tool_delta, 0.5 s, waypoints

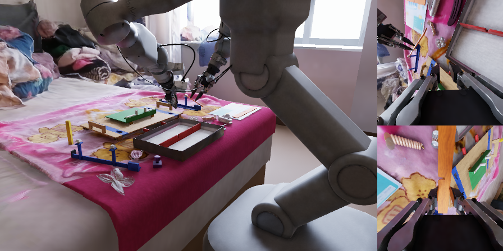R 25 376 1488, -56 80 -20, -77 -59 -22, 29. L -58 351 1277, 18 76 62, -7 64 -76, 22. Camera 466, 0 33 94, 100 0 0

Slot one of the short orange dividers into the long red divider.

R503567537481509473486 L485470514505496535501
